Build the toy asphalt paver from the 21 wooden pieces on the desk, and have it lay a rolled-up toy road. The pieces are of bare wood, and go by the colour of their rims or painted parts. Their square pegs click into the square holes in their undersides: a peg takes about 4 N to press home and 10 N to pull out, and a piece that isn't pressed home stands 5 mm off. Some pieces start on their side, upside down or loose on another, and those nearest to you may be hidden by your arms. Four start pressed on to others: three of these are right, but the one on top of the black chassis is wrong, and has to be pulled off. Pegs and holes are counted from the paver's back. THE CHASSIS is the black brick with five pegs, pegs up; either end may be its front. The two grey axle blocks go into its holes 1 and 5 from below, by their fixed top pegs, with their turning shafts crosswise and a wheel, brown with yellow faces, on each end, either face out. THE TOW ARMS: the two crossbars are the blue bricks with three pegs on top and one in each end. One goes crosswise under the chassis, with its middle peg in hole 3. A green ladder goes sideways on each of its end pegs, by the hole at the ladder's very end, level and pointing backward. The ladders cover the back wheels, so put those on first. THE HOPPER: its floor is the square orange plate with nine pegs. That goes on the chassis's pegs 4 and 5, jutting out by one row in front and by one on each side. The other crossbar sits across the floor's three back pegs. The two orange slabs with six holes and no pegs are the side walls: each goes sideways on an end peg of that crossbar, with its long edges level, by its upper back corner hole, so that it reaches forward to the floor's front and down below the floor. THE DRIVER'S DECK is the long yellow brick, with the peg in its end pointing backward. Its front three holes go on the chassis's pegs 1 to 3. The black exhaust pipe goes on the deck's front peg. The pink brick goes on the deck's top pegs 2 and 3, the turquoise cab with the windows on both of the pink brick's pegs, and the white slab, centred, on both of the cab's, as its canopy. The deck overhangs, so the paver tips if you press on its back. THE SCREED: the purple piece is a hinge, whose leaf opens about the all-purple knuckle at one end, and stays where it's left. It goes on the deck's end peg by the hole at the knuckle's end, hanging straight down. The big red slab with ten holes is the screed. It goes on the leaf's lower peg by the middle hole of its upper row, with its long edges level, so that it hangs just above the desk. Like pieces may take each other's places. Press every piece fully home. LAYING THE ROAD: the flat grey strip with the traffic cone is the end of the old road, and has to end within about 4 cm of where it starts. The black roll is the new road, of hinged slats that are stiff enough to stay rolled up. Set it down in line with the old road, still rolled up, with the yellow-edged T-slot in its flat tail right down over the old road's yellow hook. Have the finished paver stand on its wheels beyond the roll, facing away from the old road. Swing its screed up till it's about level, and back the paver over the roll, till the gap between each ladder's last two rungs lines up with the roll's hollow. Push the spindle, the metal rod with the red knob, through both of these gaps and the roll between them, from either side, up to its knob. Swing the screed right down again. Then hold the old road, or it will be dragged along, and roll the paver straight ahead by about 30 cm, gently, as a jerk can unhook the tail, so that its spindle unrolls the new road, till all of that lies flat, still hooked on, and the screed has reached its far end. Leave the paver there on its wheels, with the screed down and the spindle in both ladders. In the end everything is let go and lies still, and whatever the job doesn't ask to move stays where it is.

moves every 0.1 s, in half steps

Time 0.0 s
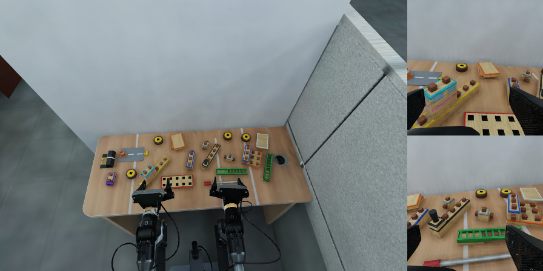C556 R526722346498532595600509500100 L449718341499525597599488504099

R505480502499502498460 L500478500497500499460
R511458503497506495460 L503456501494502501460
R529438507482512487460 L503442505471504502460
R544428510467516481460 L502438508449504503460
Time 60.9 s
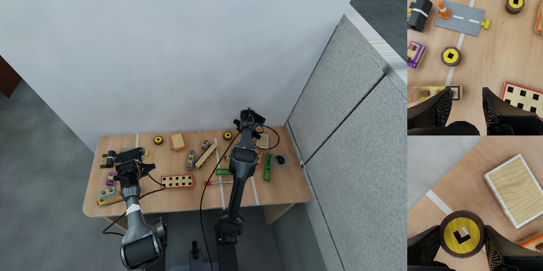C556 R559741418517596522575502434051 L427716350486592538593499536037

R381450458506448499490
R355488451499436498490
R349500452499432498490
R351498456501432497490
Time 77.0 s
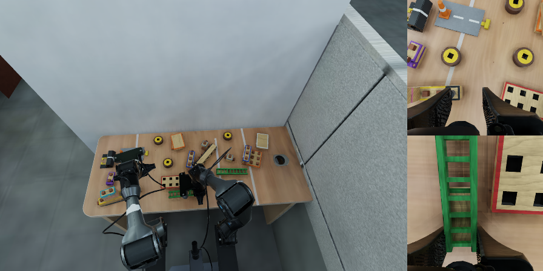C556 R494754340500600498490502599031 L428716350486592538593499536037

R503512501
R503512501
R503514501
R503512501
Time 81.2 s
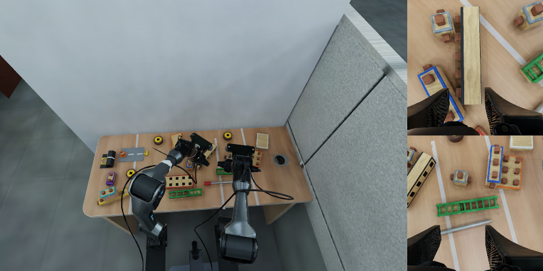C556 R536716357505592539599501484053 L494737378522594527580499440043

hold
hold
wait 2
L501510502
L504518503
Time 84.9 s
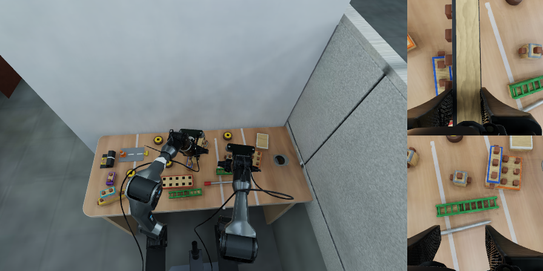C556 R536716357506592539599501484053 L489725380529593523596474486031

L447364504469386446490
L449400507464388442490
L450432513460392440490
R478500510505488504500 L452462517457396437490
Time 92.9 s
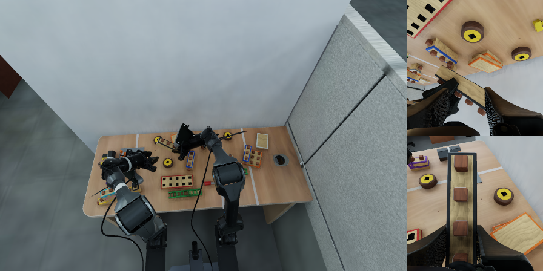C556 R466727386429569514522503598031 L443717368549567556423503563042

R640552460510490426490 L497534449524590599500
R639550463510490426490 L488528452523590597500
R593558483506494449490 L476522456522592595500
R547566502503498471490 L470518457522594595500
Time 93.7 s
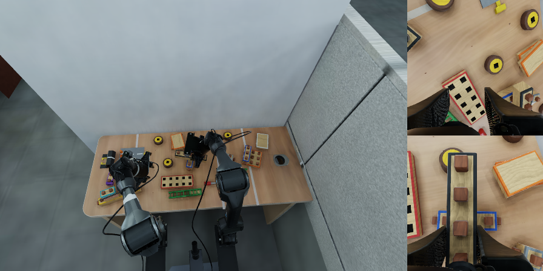C556 R485737381457589514514492599031 L438721352516592535539461583042

R499514503 L440480482508600591500
R499516503 L438472486507602592500
R500514500 L444470494506586579500
R500508500 L453468501506570565500
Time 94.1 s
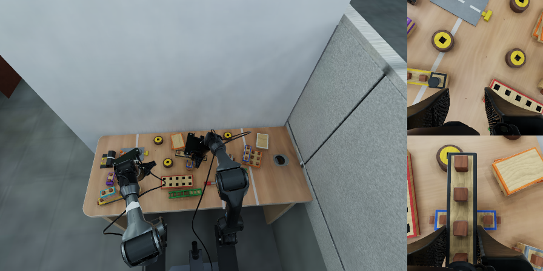C556 R486739382458590514515492598031 L430718349494594535586488549042

R499504498 L467478506504542541500
L480486509503522523500
L488490511504510511500
L491492512505506509500
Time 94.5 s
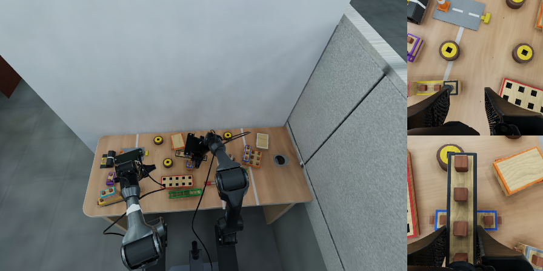C556 R486739382458590514515492599031 L428717348489593535593497538042

L493492513507504508500
L493490513506504506500
L494492510505502504500
L494496506
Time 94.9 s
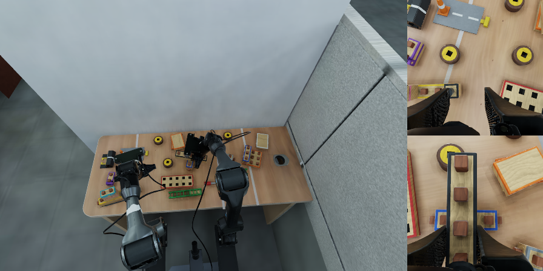C556 R486739382458590514515492599031 L428717349487592537593498536042

L496496505
L497496504
hold
hold
hold
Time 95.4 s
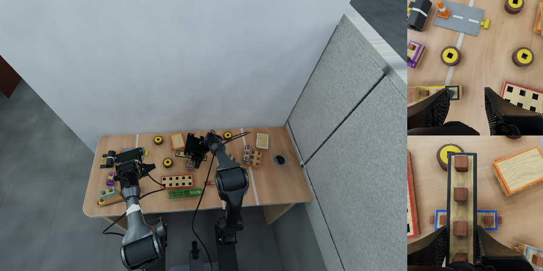C556 R486739382458590514515492599031 L428716350487592538593499536042

hold
R500502500
R498506501503502501490
R499510503
R499512503
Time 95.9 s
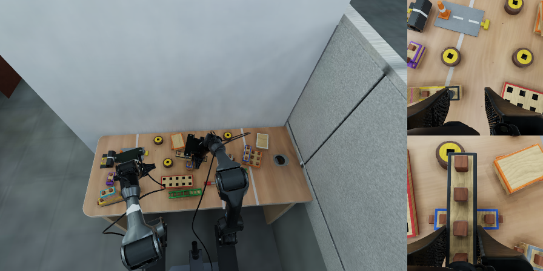C556 R486740382459590515516491598031 L428716350487591538593499536042

R498512501
R498516496498500501490
R499512498
R497508499
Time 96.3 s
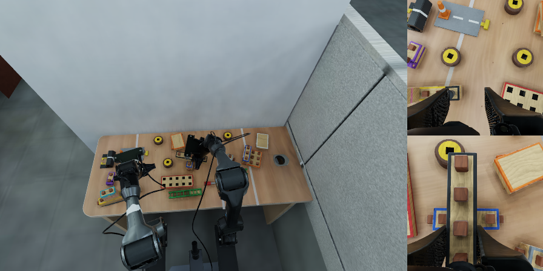C556 R486741382459590515515490598031 L428716350487591538593499536042

R496508502
R496508505
R494508506
R491508509
R492508511
R492506511
R492508511
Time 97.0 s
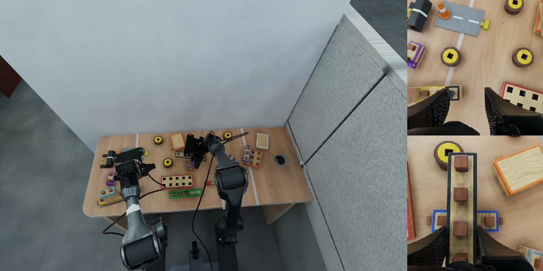C556 R485741382458590515515491598031 L428716350487591538593499536042

R492508511
R494508510493502495490
R496506509488502491490
R498500505484502488490
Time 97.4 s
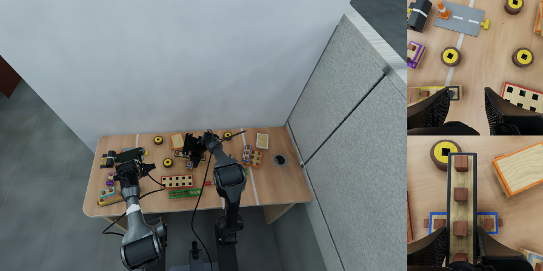C556 R484742384461591511515494599031 L428716350487591538593499536042

R501500502482502487490
R502500499486502492490
R502500499493502495490
hold
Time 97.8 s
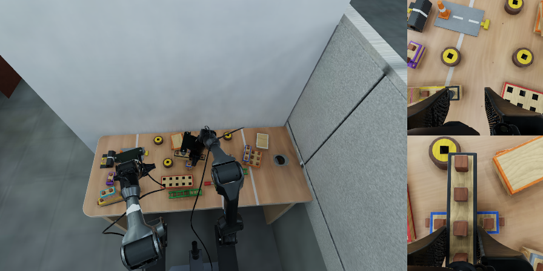C556 R484742384465593507516499599031 L428716350487591538593499536042

hold
hold
hold
R507516496495498496490
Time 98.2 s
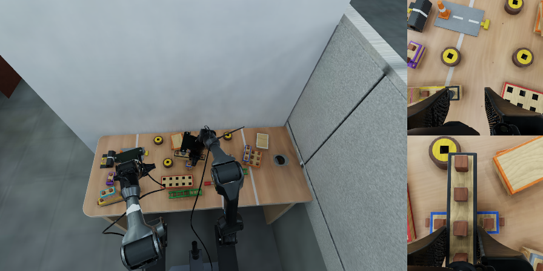C556 R484742384465594507516499599031 L428716350487591538593499536042

R510532490492496493490
R514540483489496492490
R515546478487496489490
R515538478488496491490
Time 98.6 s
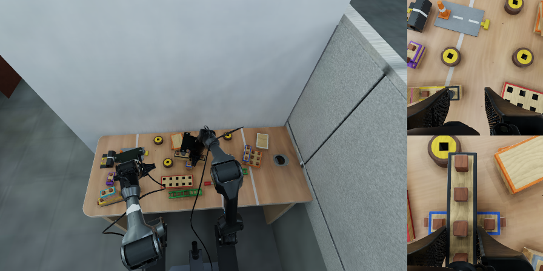C556 R484744384466594505516500599031 L428716350487591538593499536042

R514536479489496492490
R515536478489496492490
R514536479489496492490
R506516490496498497490
R497494504502500504490
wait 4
R500476500 L522508506500512496500
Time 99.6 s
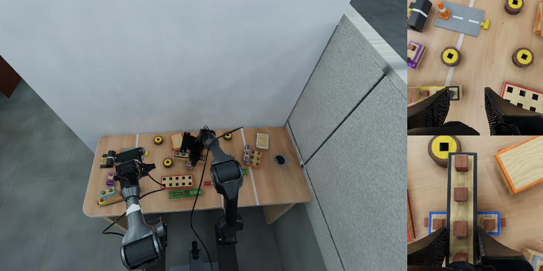C556 R484744384466594505515500599031 L428716350487591538593499536042

R499452498 L544516515501522493500
R513408502501512502490 L586530528501542486500
R524372507504524503490 L619544538500556479500
R568394520507562508490 L636550545502564474500
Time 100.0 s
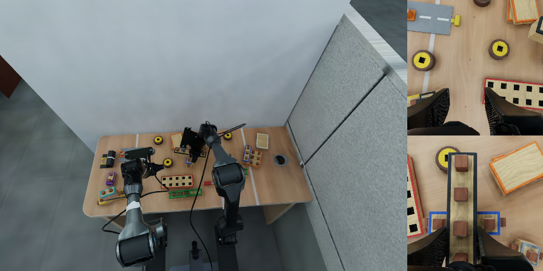C556 R485734384466594505518501598031 L438719353499592539598493519042

R607434529506594511490 L641552546501566472500
R633472535505616513490 L643550545503566471500
R641490537505624513490 L642548543504566473500
R642490539507624512490 L641548542504566473500
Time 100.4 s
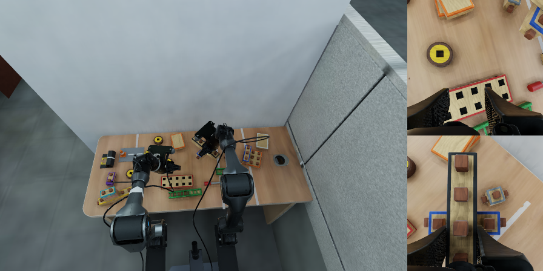C556 R506728389471592526573504568031 L463729362530590532595476478042

R642486539508624511490 L641546542504566473500
R643484541510626510490 L640542544505566472500
R644484538511626512490 L639538547507564471500
R631508536510616510490 L639536547507564471500
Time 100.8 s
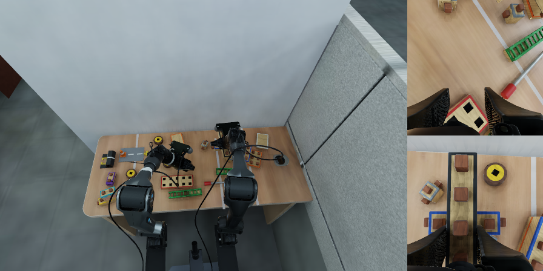C556 R529728394491591540600507507031 L485737369552584516576463446042

R620532533512604509490 L640536544507564471500
R574552531510566506490 L618530536507554476500
R534562529506536503490 L597522523504546478500
R511538524506512499490 L558508507501528486500
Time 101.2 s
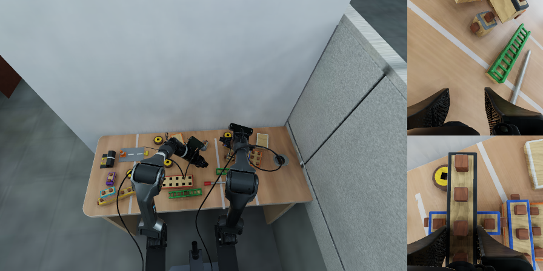C556 R540737397504591542595510470031 L502743376564577501553457427042

R505512518508504498490 L531500499500516491500
R502494512508502498490 L515494494500506496500
R501488511508502498490 L510494493
R500488509506502499490 L508494493
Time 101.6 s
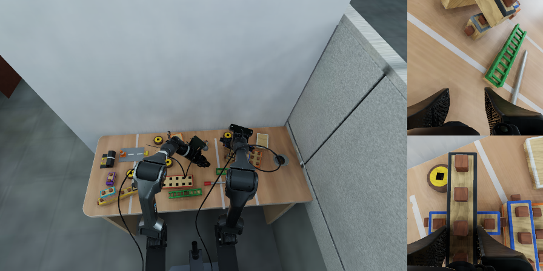C556 R541739398505590542595510469031 L504744376565576499550456425042

R500488509506500499490 L508494493
R499490507 L506494494
R500492504 L504496495
R499492503 L503496496
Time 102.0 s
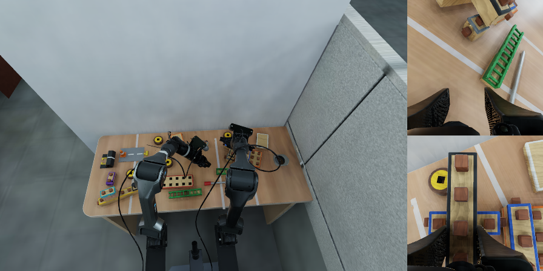C556 R541738399505590544595510469031 L505743376566575498549455425042

R500494500
hold
hold
hold
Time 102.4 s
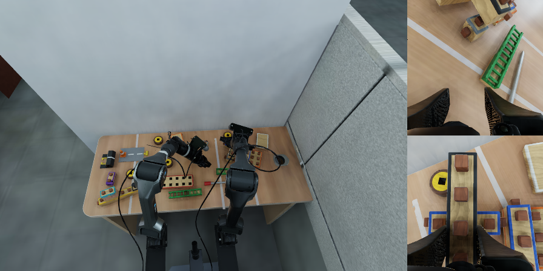C556 R541738399505589545595510469031 L505743376566575499549455425042

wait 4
R499504498
R499506498499498503490
R499510498
R498512501
R499518498
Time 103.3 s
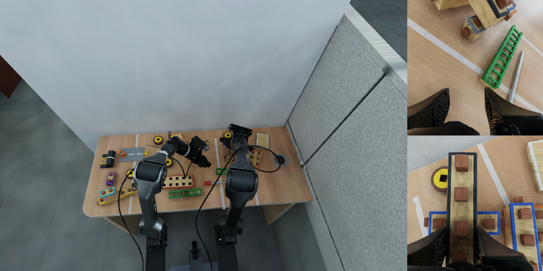C556 R540739399504589545595511471031 L505743375566575499549455425042

R501522497496500500490
R501518497
R500514500
R499512503
R498510505
R498510508
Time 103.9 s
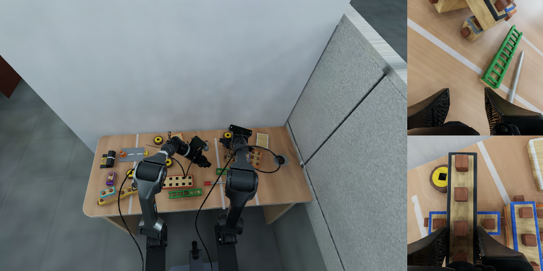C556 R540740398504589545595511470031 L505743375566575499549455425042

R499510510
R497510511498500501490
R496510509
R494510510
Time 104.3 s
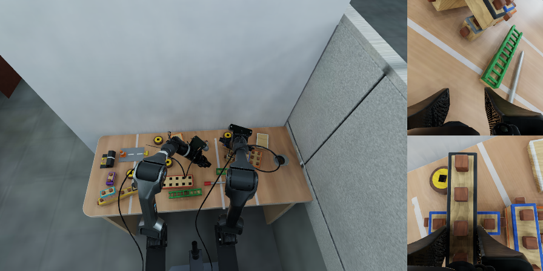C556 R540740399504589545595511470031 L505743375566575499549455425042

R493510513
R493514513491500496490
R497516511485500492490
R500520504479500491490
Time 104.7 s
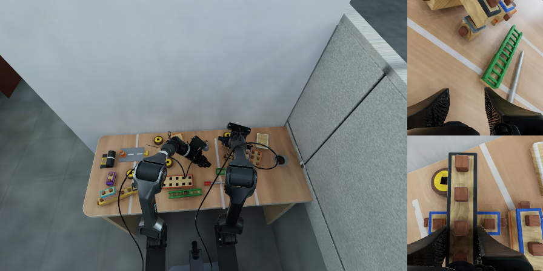C556 R539741401506591542595508470031 L505743375566575499549455425042

R504520498475500488490
R504512498484500491490
R504508498490500494490
R504506498
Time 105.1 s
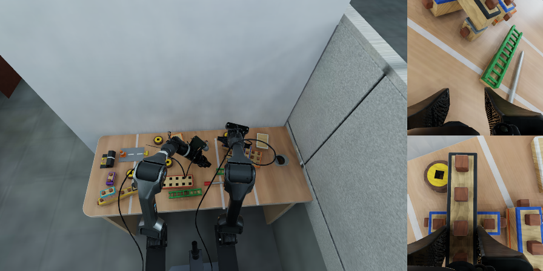C556 R539742401509593535595502470031 L505743375566575499549455425042

R502506499
R502506499
R502506499
R502506499
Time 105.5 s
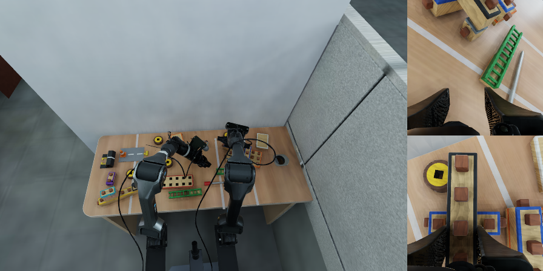C556 R539742401509593534595502470031 L505743375566575499549455425042

R502504499
R502504499
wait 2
R500524491
R498544480495500498490
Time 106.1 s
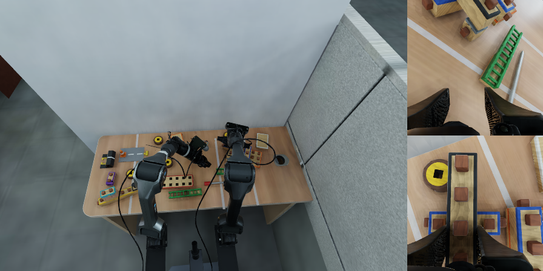C556 R539743401510593534595501470031 L505743375566575499549455425042

R499558469493500499490
R499568460490502499490
R497562461488502500490
R495560462487502500490
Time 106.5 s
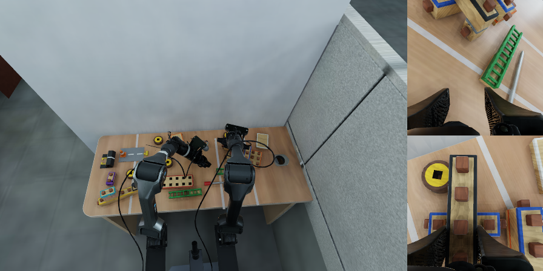C556 R540744401512592538595500470032 L505743375566575499549455425042

R495560462483500502490
R495560462481502503490
R495560462480500502490
R496526484492500502490
R498492505501500502490
R499496503
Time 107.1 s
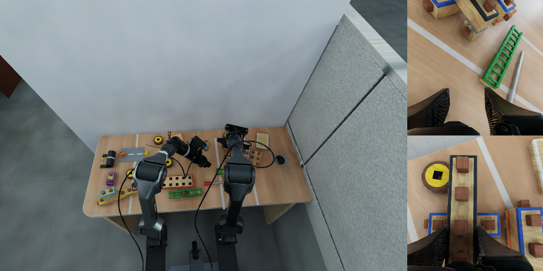C556 R540744401512591539595500470031 L505743375566575499549455425042

hold
hold
hold
hold
R497476499 L490492490
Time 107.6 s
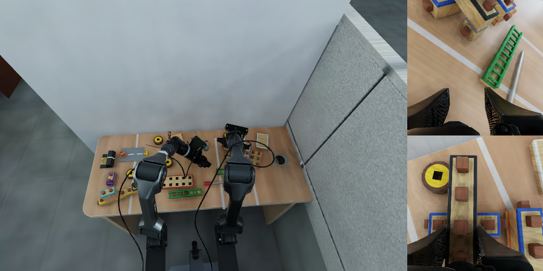C556 R540744401512592538595500470031 L505743375566575498549455425042

R497450499 L479484477
R476444493501466497490 L459470458
R455442488502430492490 L444462446
R435452485501402490490 L433456439
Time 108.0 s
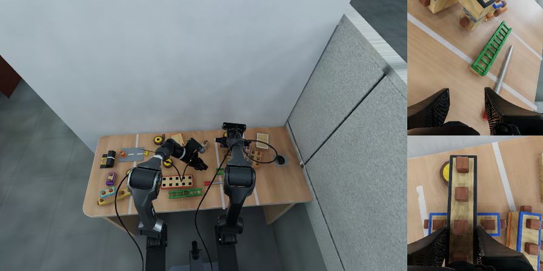C556 R536738400505593538600498491031 L499737368567574499549455426042

R425466479500390488490 L431456435
R420474475498382488490 L442464443
R418474474500376487490 L452472453
R415472473500372487490 L470486473
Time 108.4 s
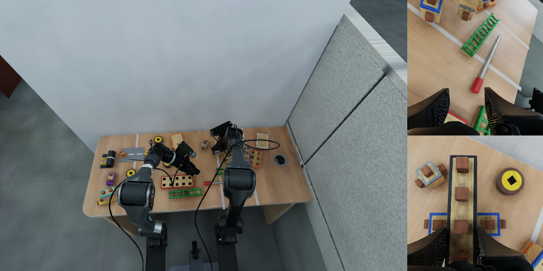C556 R525736396488594532588495546031 L491731360567574499549455425042

R413470474500372488490 L484496488
R435494481501406493490 L492502498
R457520487500440496490 L493504499
R478522494499474498490 L493504499
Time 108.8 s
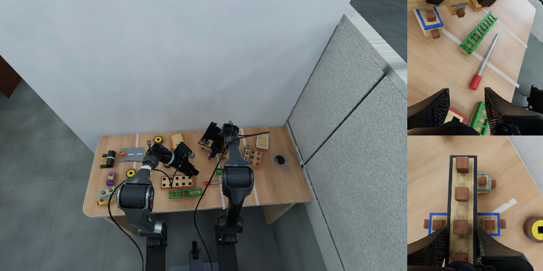C556 R513735392476595520546492589031 L490730359567574499549455425042

R489512497500490500490 L493504499
R495502498 L496502500
R496500500
hold
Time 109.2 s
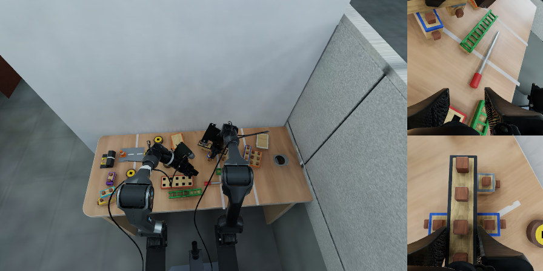C556 R513736392476595519543493590031 L489730359567575498548455425042

hold
hold
hold
hold
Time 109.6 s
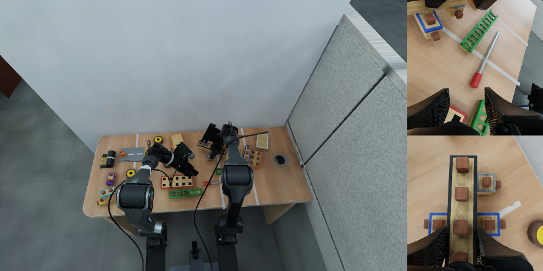C556 R513737392476595519544493590031 L489730359567575498548455425042

R502496512503498501490
R503496523
R506494531504498503490
R504496528
